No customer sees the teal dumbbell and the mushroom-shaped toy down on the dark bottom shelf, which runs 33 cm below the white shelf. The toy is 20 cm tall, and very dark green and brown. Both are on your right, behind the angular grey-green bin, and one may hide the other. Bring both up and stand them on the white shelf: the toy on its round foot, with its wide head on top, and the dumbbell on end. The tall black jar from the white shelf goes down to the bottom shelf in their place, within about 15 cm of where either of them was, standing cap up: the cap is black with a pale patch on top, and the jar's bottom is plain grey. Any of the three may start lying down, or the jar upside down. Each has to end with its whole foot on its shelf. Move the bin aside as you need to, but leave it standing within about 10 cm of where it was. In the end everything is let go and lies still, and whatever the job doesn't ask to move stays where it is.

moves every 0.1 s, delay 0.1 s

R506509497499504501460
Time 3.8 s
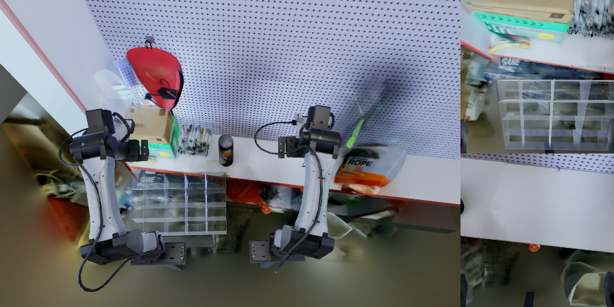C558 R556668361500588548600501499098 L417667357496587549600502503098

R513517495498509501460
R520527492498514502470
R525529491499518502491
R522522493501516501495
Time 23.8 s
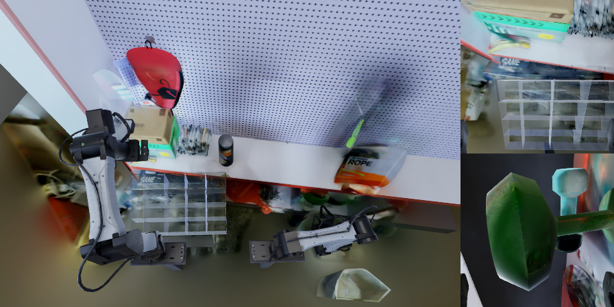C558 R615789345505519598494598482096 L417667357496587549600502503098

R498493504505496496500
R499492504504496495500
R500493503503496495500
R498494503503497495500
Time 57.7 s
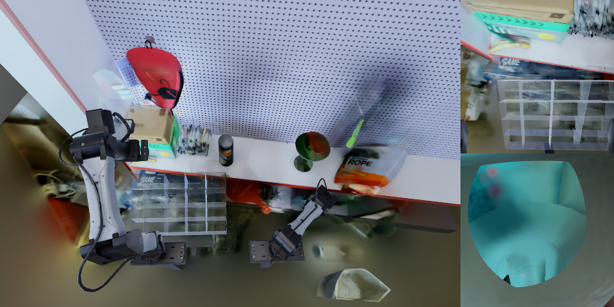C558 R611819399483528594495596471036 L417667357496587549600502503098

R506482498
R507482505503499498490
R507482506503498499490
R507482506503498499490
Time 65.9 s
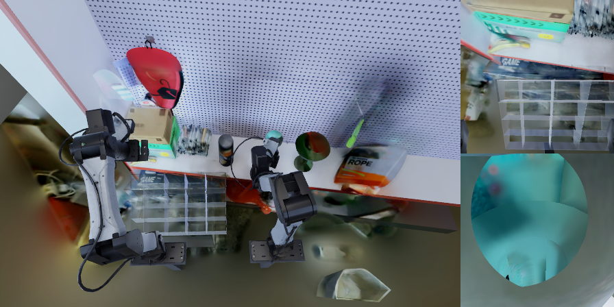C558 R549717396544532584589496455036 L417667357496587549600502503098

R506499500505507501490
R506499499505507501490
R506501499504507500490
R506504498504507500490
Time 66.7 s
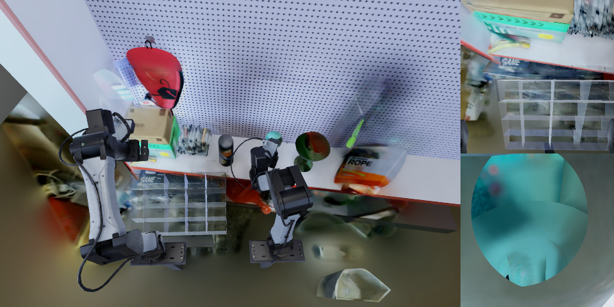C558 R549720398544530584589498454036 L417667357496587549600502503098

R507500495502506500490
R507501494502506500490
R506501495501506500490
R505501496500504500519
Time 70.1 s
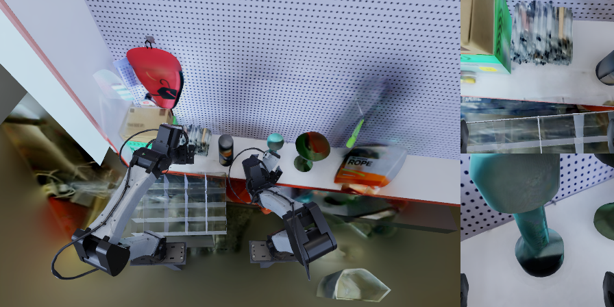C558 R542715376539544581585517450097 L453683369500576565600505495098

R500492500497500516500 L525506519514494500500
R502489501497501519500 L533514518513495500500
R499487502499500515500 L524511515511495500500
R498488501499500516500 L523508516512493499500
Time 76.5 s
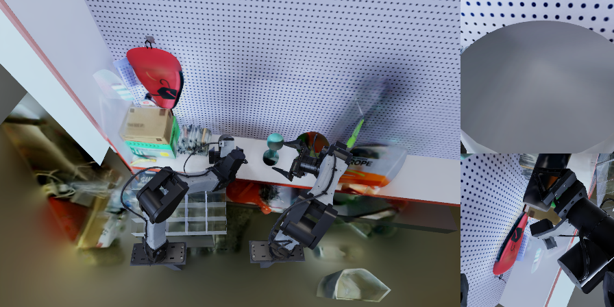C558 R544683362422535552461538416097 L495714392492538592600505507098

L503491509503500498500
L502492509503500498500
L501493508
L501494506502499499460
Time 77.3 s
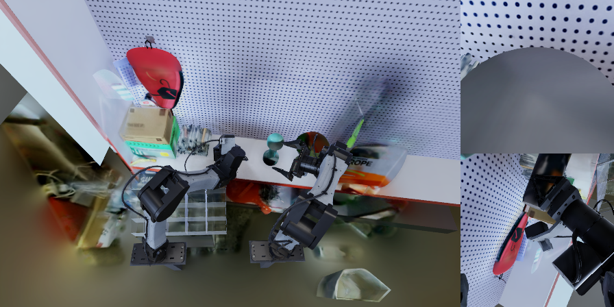C558 R544683362422535552461538416097 L496712395493536593600503506067

L499499500500500500460
L499494500
L499488500
L499484500
L499480499
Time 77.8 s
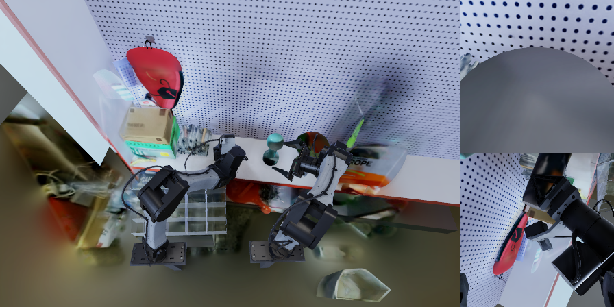C558 R544683362422535552461538416097 L496712395493537593600503506067

L499480499
L499481499
L498481499503499498490
L499481499503499498490
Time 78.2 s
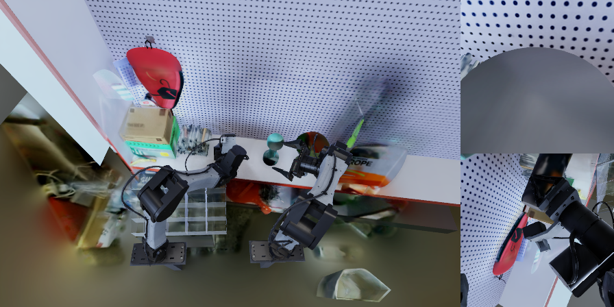C558 R544683362422535552461538416097 L496712395492539592600505506067

L499481499503499497490
L499481499503499497490
L499481500503499497490
L500484501504499497490
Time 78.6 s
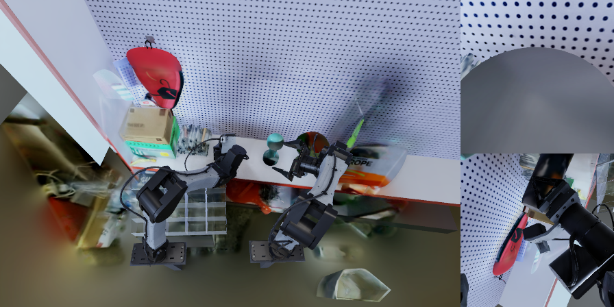C558 R544683362422535552461538416097 L496710395492539592600505506067

L500490501503499498490
L500496501
hold
hold
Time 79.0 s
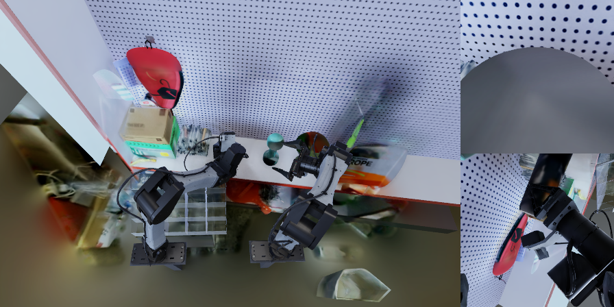C558 R544683362422535552461538416097 L496707395493537592600504506067

L506491496502500495490
L512483491503501491490
L521470483504502484490
L528460475505503479490
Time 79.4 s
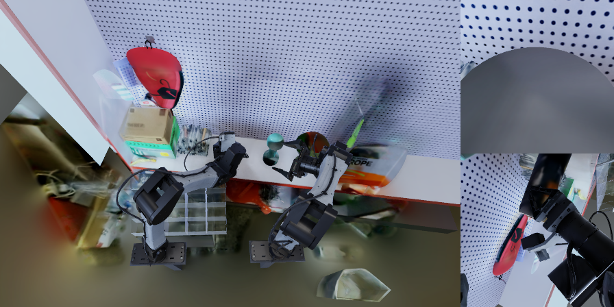C558 R544683362422535552461538416097 L497705394494536593600499506067

L532455470505503476490
L531455469505503475490
L528459470503502476490
L527462470502502476490
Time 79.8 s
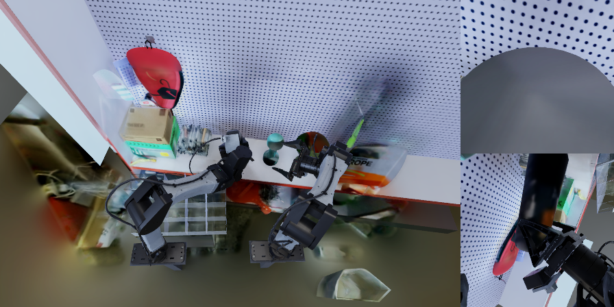C558 R544683362422535552461538416097 L507689385507529595597475501067

L525463470501502477490
L524463469501503477490
L520468472501502479490
L516472476500502482490
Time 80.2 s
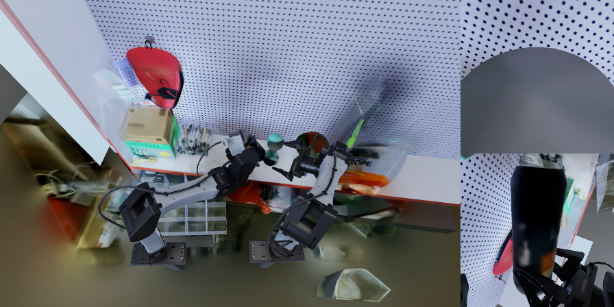C558 R544683362422535552461538416097 L516676375516523596588452496067

L510485486499501489490
L505496493499500494490
L501503497
L501505498
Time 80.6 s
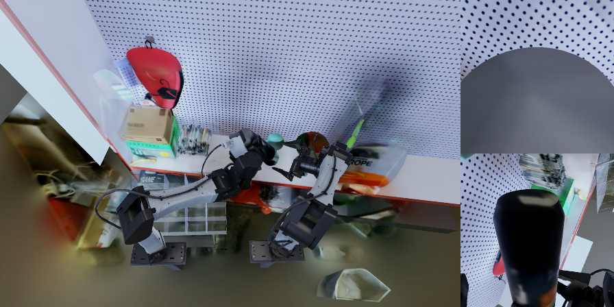C558 R544683362422535552461538416097 L519669371520520596581441496067

L502505498
L503506498
L503506498
L503505498
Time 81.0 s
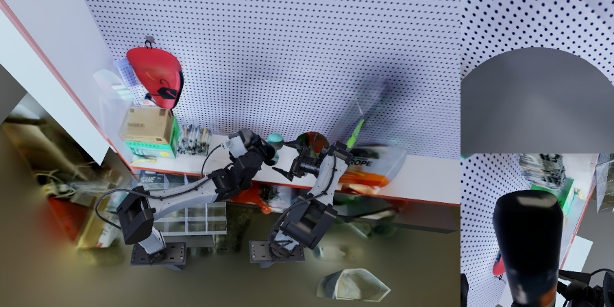C558 R544683362422535552461538416097 L518669371519520596580440496067

L502505498
L502504499
L501504500
L501503500
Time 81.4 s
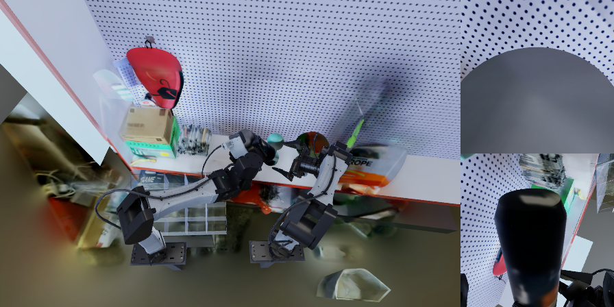C558 R544683362422535552461538416097 L519670371519520596580441496067

L501503500
L501503500
L501503500
L501503500
L501503500
L500503500
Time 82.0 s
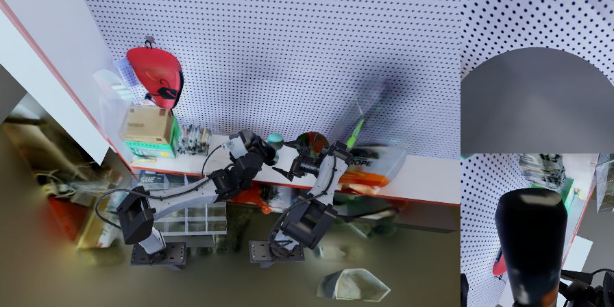C558 R544683362422535552461538416097 L519670371520520596580441496067

L500503500
L500503500
hold
hold
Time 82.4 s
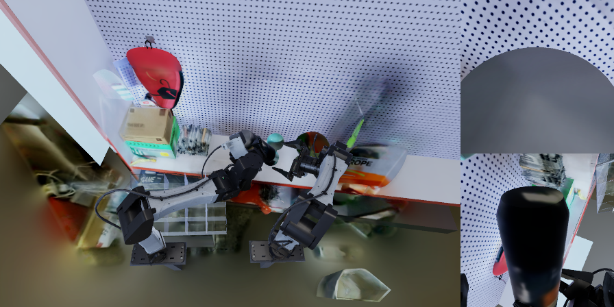C558 R544683362422535552461538416097 L519670370520521596581441496067

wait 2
R495503504499499500500
R490505509498498500500
R485507513498497499500
R483507515498497499500
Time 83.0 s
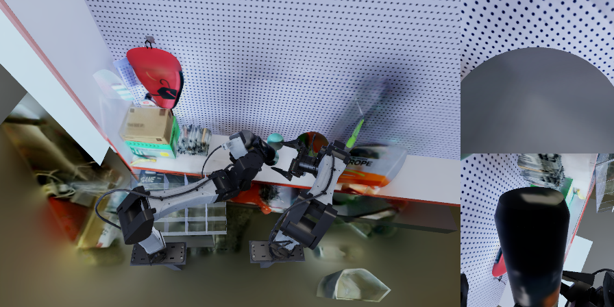C558 R542684363421536551462536415097 L519670370520521596581441496067

R483508517497497498500
R484508517497498498500
R488507515498499498500
R490508513498499499500
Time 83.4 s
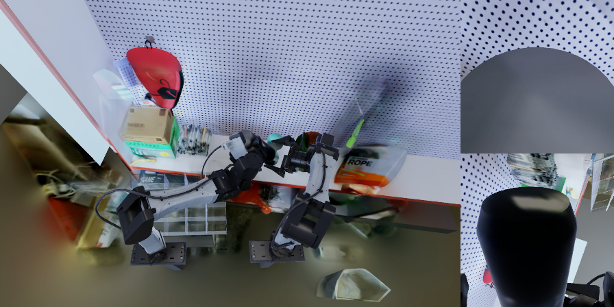C558 R536686367419538545466534412097 L519670370520521596581441496067

R492507512498499499500
R492507511
R494507509
R495508509498499499500
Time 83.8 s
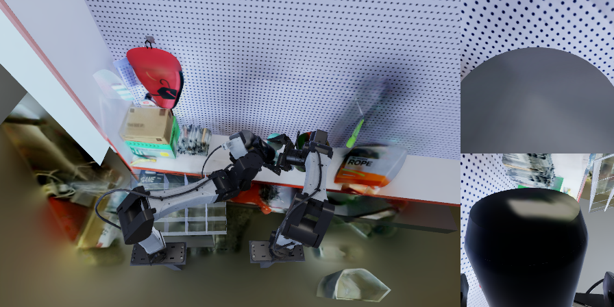C558 R533687369419539543468532411097 L519670370520521596581441496067

R495507509
R494507509498499499500
R495507509
R497507508
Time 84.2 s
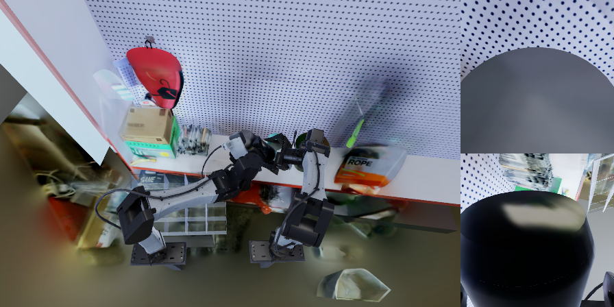C558 R530688370418540542469531410097 L519670370520521596581441496067

R499507507
R500506506
R501506505
R500506505
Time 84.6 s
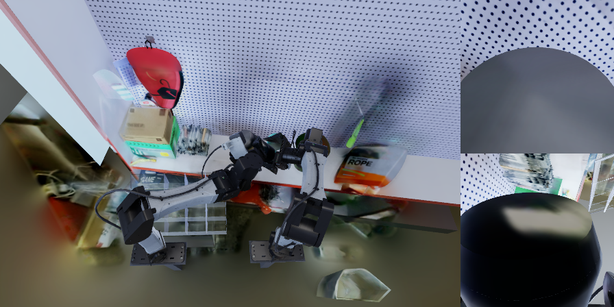C558 R530688371418540542469531410097 L519670370520521596580441496067

R500505504
R500503502499499500460
R500501501500499500460
R500500500500499500460
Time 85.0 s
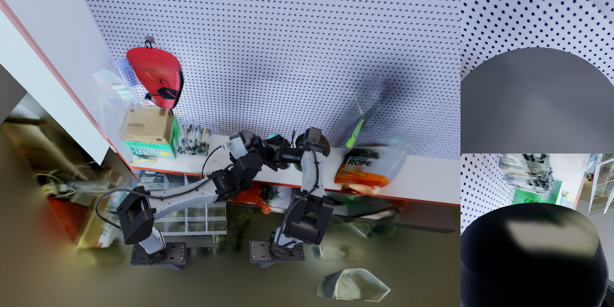C558 R530690372418540541469530410074 L519670370520521596581441496067

R500498500500500500460
R500498500500500500460
R500498500500500500460
hold
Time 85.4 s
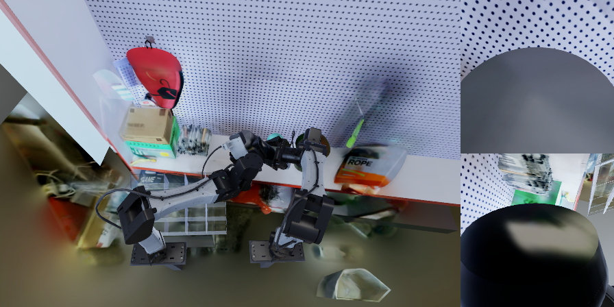C558 R530690372418540541469530410069 L519671371520521596581441496067

hold
R500498500
R500498500
R501498501
R500498501
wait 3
L500499500499501501532
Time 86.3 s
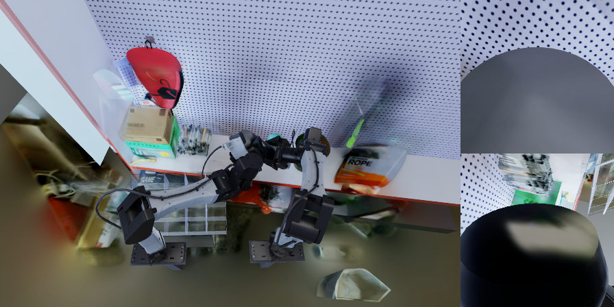C558 R530690372418541541469530410069 L519671371520521596580441496067

L500499500499501501532
L500499500499500501528
R499497500
R499497500
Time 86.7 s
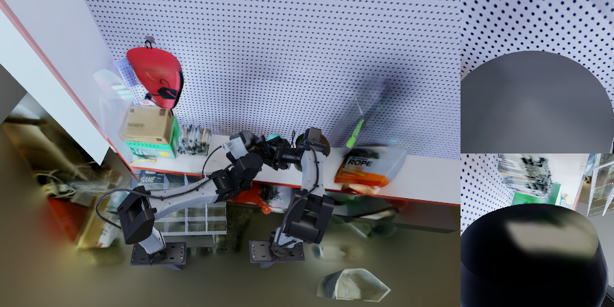C558 R530691372419542541469529409069 L519670371520521596580440496097

R499497500
R499497500 L497498488
R499497500 L495497477
R499497500 L492494464
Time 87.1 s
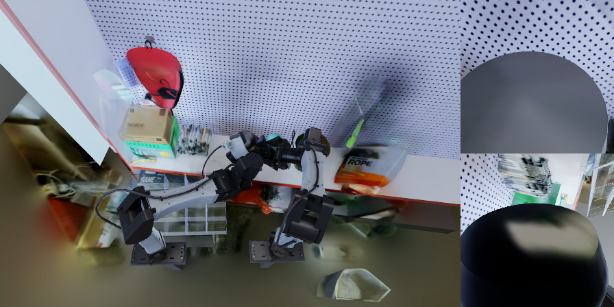C558 R530691372419542541469529409069 L519670369521521595580441496097

R499497500 L487494458
R499497500 L484501465500497502500
R499497500 L477509468498496505500
R499498500 L471514469497496508500
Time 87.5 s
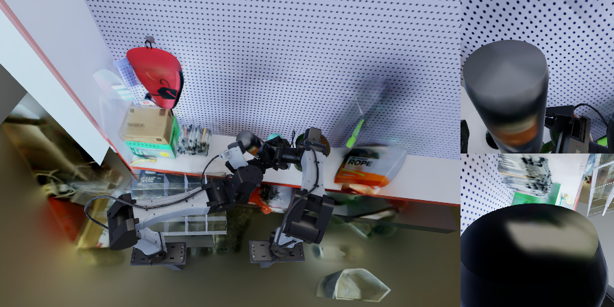C558 R530691372419542541469529409069 L519664356525519595578438492097

L470515470496496509500
R502500500503499498490 L462518483494497511500
R504502499505499495490 L455525497492497513500
R506504498506500492490 L450532505490498516500
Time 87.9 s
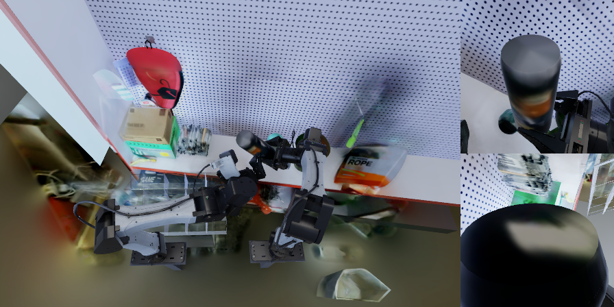C558 R530690372418541541470530410069 L511663348525523594580440494097

R509506497508500488490 L451533510488500517500
R512508495510500484490 L454532511487502518500
R515511494511500482490 L457532511486503518500
R517514493511500480490 L457531510485504519500
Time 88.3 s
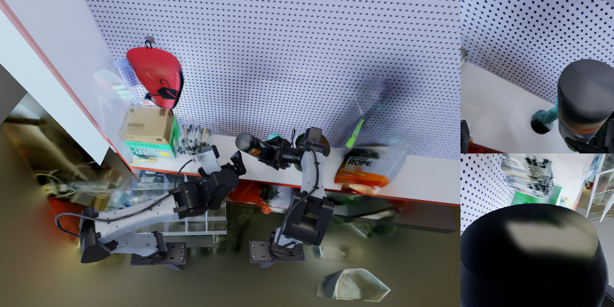C558 R531690371420543543474538412069 L495666352519533592585448501097

R519517493510501479490 L458529509484505519500
R519518493510501479490 L457527508483506518500
R520518493510501478490 L458521505483507517500
R522517494511500478490 L459514503484507516500
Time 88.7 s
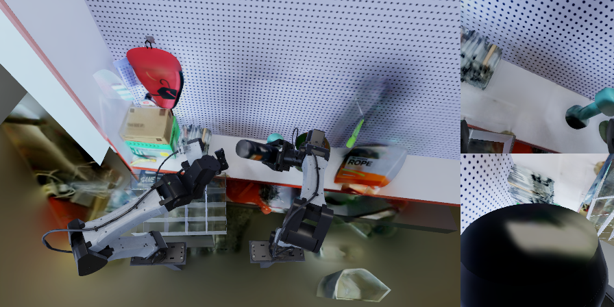C558 R534691370427550547481550416069 L480671357514548587591460508097

R522517495511500478490 L460507502485508514500
R523517495510500478490 L459505500485508513500
R523516494510500477490 L459505498485508513500
R523515494510500477490 L460505495485509513500
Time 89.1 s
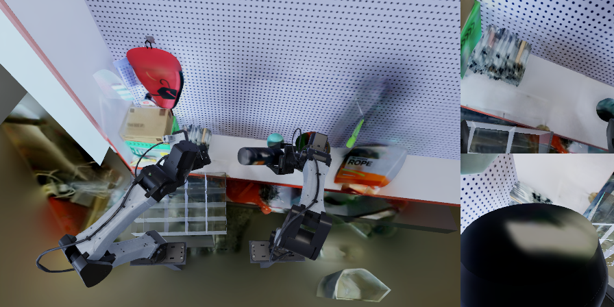C558 R539694368435556551490561421069 L465671361509560580595471511097

R524515494511500477490 L461504494484509512500
R525515494511500477490 L460504493484509512500
R526515495510500477490 L461504493484509511500
R526514496510500477490 L462507492484509511500
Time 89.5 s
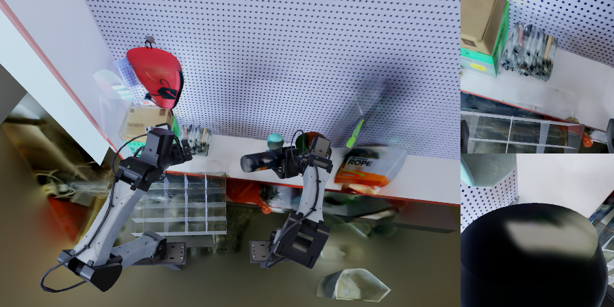C558 R543695366444561556502569428069 L450668361504569573597481512097

R526514496510500477490 L462508491483509510500
R527514496510500477490 L462506490484509510500
R528513496511500476490 L462505490484510509500
R528512496511500476490 L463505489485510508500
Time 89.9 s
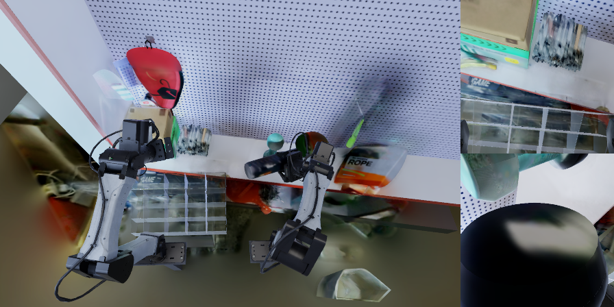C558 R548697365453563561514574434069 L435666361498577564599492513097

R528511496511500476490 L464506489485510507500
R531511496512499474490 L466506489486510506500
R534511495513499472490 L468506489486510505500
R537512494514499469490 L481507492489509503500
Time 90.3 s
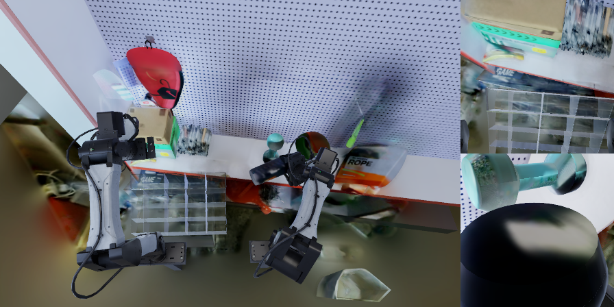C558 R554699363462564567529577443069 L421665359494583555599500510097

R538511494514499468490 L493508494492508501500
R539510495514499467490 L502509496495506500500
R539510496515498467490 L503507498497504499500
R540510496515498466490 L502506500497503499500
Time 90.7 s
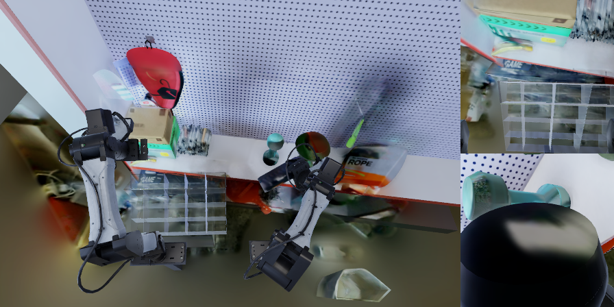C558 R562701360476562575547575454069 L417665357494586550600503506097

R540510495515498466490 L502506500498502499500
R540508495515497466490 L501506501498502499500
R540507496515497466490 L500505501
R540508496515496465490 L500505501
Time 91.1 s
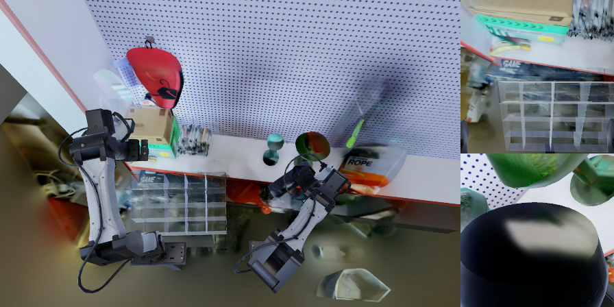C558 R572705356490557581566565462069 L418665357496586550600503503097

R540510495515495465490 L499505501
R542512494515494465490 L499504500
R543515493515494465490 L499503500
R531509497511494472490
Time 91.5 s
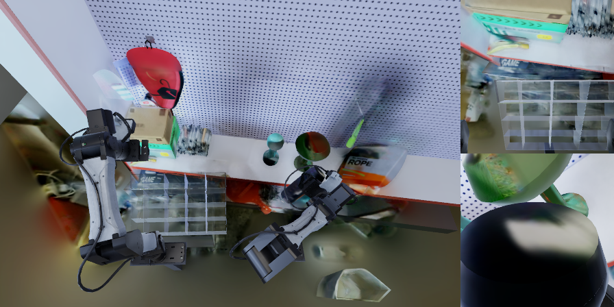C558 R582711353501549587581551471069 L418667357497587549600503502097

R528510495511494472490
R529511493511494472490
R530517490510495474490
R529523488508496476490
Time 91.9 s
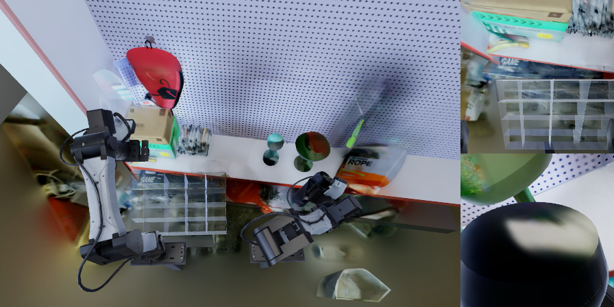C558 R591717350505540591590538478069 L418667357497587548600503502097

R527522489509495476490
R525520490508496477490
R523524489507496479490
R521526490507496479490
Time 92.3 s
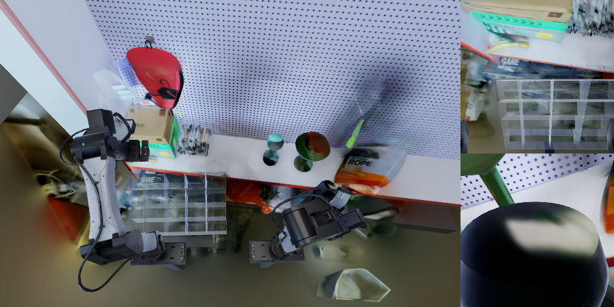C558 R599726346507534594594528483069 L418667357497587548600503502097

R518522491506497482490
R518524492505497483490
R520524493506497482490
R519523494505498484490
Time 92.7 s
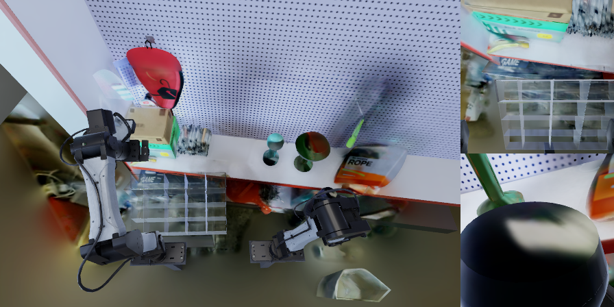C558 R603736343506529596597521487069 L418667357497587549600503502097

R517529493504499487490
R515529494504499487490
R515531494504499488490
R514534496503500490490
